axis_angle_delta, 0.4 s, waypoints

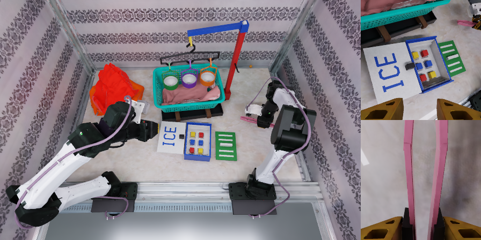R 324 -395 65, 0 -2 -100, 95 -31 0, 29. L 176 107 305, 49 -58 -65, -40 -81 42, 26. Camera -164 -4 945, 50 2 -87, 0 -100 -2

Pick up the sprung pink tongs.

right position: 1.2 -0.2 -2.6; rotation: 0.13 -0.26 0.96 3.5; gripper: 0.0
left position: 0.0 0.0 0.1; rotation: 0.85 -0.53 0.06 0.7; gripper: 2.6
